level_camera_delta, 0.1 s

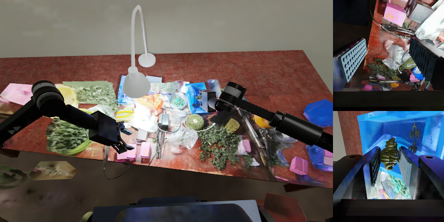R 192 813 587, -7 74 67, 7 67 -74, 24. L -153 692 277, 41 91 9, -21 -1 98, 60. Camera 946, 0 85 52, 100 0 0

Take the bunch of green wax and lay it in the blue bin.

R499540537500500500476 L500500500500500500499
